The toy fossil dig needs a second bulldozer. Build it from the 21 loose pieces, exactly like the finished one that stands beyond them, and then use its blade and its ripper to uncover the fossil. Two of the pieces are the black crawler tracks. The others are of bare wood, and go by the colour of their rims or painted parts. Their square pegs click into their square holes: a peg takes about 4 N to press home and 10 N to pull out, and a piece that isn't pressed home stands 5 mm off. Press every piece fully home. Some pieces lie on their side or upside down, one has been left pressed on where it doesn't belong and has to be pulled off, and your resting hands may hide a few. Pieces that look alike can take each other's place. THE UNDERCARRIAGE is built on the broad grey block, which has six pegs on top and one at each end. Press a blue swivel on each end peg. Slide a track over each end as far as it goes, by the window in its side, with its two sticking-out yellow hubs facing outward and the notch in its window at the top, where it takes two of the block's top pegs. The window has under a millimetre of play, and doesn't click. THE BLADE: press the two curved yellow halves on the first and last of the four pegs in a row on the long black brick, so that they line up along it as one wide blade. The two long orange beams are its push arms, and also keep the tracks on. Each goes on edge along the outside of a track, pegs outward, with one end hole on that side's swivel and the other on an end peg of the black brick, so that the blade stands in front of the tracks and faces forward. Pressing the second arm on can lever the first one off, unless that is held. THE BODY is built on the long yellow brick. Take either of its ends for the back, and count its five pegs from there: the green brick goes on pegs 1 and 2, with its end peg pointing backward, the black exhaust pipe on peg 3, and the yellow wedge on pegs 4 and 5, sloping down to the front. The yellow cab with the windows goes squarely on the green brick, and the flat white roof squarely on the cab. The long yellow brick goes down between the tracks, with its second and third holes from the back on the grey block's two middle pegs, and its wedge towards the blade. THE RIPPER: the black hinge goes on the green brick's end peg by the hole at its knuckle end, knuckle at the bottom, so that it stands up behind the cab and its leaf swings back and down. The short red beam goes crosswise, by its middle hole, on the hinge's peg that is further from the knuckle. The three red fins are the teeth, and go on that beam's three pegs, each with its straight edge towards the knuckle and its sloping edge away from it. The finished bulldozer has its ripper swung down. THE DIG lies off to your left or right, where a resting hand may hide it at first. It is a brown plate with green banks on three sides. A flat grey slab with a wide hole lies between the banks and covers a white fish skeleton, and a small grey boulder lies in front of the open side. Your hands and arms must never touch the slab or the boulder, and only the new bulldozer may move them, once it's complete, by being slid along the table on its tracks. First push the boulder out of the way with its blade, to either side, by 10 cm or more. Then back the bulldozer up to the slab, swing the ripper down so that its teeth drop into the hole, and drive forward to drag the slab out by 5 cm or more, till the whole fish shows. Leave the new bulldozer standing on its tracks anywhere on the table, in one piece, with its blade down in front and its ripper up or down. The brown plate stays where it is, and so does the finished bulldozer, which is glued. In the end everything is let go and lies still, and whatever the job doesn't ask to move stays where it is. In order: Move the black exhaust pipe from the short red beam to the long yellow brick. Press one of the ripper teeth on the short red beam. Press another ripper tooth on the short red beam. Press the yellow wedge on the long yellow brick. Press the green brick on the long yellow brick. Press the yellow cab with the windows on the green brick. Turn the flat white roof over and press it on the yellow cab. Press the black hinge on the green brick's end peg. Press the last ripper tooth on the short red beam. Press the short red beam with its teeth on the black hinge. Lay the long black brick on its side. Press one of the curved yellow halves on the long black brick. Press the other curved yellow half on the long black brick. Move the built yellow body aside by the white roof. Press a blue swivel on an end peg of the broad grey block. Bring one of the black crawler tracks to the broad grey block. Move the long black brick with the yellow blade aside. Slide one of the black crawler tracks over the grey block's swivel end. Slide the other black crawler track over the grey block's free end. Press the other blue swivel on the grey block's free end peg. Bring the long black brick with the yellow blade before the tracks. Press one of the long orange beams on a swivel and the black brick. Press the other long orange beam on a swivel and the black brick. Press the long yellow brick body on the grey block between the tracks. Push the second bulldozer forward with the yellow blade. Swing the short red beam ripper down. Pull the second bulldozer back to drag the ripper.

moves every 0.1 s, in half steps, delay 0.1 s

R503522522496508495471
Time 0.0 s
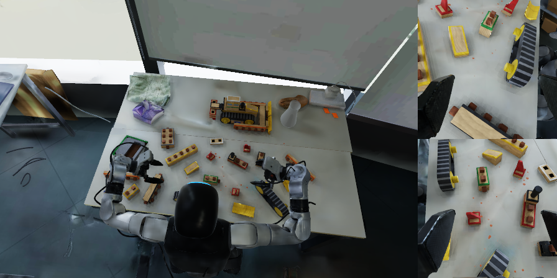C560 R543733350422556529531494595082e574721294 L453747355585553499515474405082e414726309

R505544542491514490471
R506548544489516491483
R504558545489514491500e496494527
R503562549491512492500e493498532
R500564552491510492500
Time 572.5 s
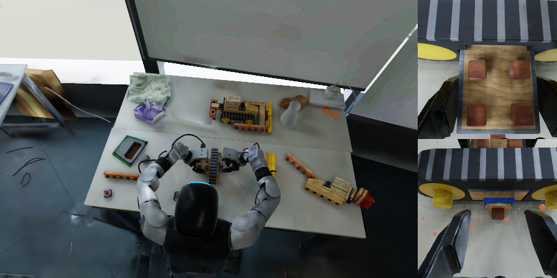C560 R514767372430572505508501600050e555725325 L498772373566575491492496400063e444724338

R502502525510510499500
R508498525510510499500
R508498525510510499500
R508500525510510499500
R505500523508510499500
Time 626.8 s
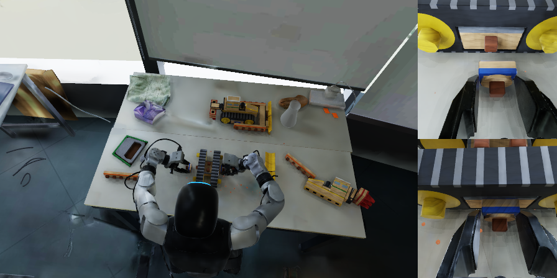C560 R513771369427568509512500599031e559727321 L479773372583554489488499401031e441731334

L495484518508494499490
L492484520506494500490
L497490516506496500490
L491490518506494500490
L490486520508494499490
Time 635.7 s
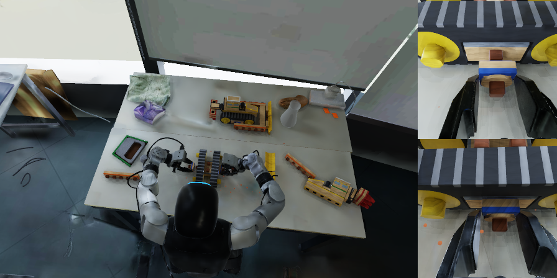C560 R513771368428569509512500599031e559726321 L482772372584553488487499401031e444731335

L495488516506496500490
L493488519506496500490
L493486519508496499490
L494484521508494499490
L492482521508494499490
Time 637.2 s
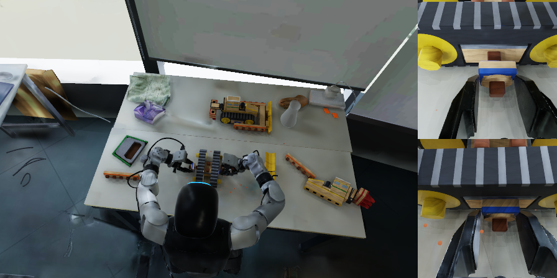C560 R513771368428569509512500599031e559726321 L483772372584553487486498401031e442730334

L483470514509470510490
L492476501506472517490
L522488495503480516490
L517490507506486511490
L509486514508490504490
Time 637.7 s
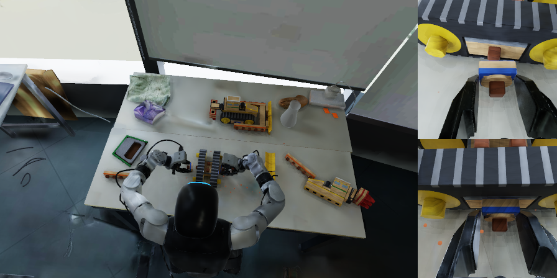C560 R513771368428569509512500599031e559726321 L481771371579561500501499400031e430724330

R498500501 L506482517508494499490
R496498499 L504478520508494499490
R496498499 L502482525508496499490
R496498499 L501486529508496498490
R497498499 L498488532508494498490
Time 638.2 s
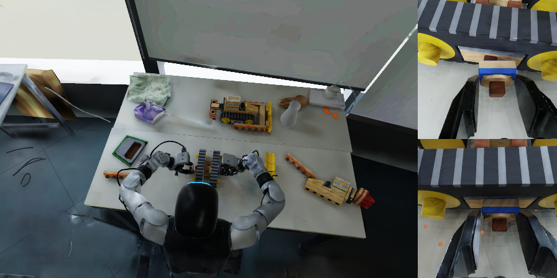C560 R512771368428569509513500599031e559726321 L483771370578562501502499400031e430723331

R497496499 L498486532510494499490
R496496499 L498484528508508493490
R496496499 L500482525507522489490
R493496498 L500480527508520479490
R491496499 L499480523509514470490
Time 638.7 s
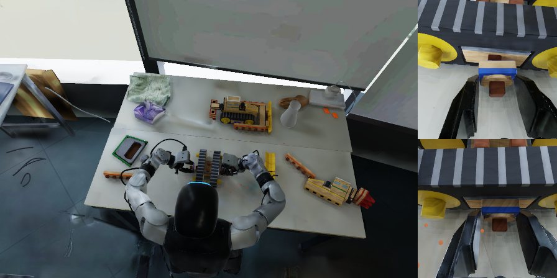C560 R513771368429569510513500599031e559726321 L484772371580559493493497400031e434726333

R491498499 L500476519509502476490
R494498500 L492476520509492489490
R493498498 L494476514508494498490
R496498499 L504482513505496496490
R496498499 L503482516507498496490
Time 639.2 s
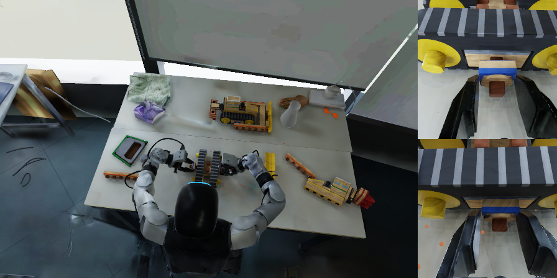C560 R513771368429569509513500599031e560726321 L484771372585551491490499401031e440730334

R493498498 L501482516508496498490
R494498500 L501482516508496498490
R494498500 L503482516508496498490
R493498498 L503484516505498496490
R494498500 L501484516505498496490
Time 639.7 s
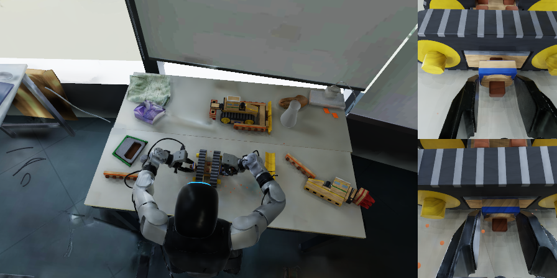C560 R513771368429570509513500599031e560726321 L484771372585551490489499401031e439730334

R493498498 L499484517508496498490
R491498499 L502480518510496497490
R491498499 L502480518508496498490
R493498498 L501484516505496496490
R493498498 L501484516507496496490
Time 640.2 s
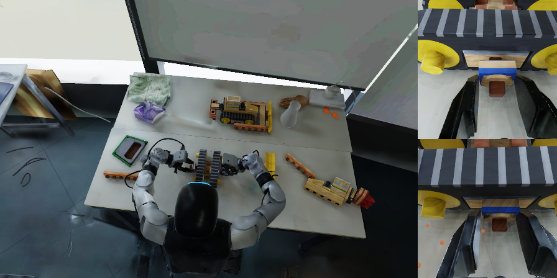C560 R513771368429570509513500599031e560726321 L484771372585551490489499401031e440730334

R494500500 L492484520508496498490
R496500499 L483484520508496498490
R498502501 L479486519508496498490
L478484522507494496490
R503504501 L476484523507494496490
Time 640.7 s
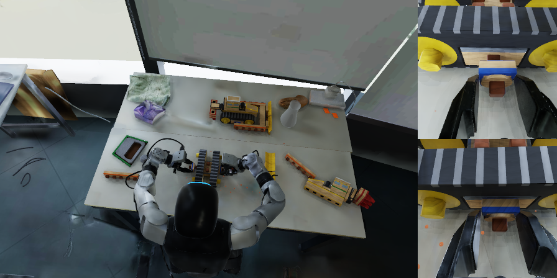C560 R512771368428569509513500599031e559726321 L483771371585551488487499401031e441731334

R503504501 L478486524508492498490
R503504501 L488484523508492499490
L499482521508492499490
L504484518506496498490
L500490515506496500490
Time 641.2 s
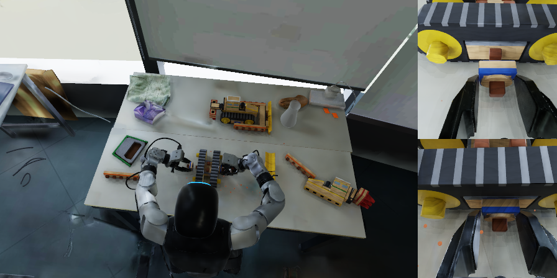C560 R513771369428569509513500599031e559726321 L481771372586550490489499401031e442731334

L493490517506494500490e499494503
L490484520508494499490
L497488516506496500490
L495486518506494500490
L492484520508494499490
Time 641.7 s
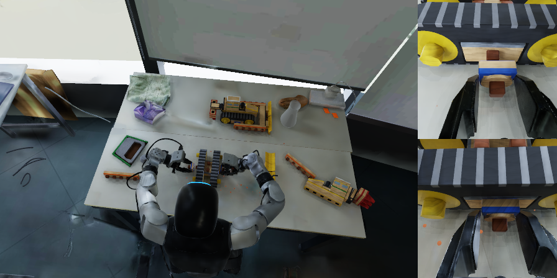C560 R513771369428568509512500599031e559726321 L482772372586550489488499401031e443732334

L495486516506496498490
L493486519506496500490
L493484519508494499490
L492482521508492499490
L495484518508494498490e497492503
